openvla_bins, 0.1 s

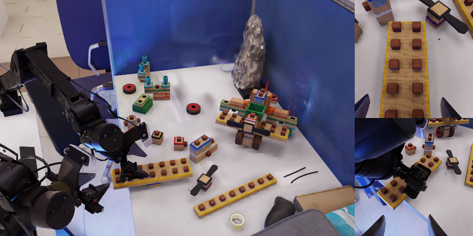R -182 147 766, 53 -13 84, 81 37 -46, 46. L -93 129 915, 69 47 56, 20 61 -76, 76. Camera 740, 0 -78 -63

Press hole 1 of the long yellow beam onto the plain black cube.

128 128 128 128 128 128 132 129 129 129 128 128 128 225
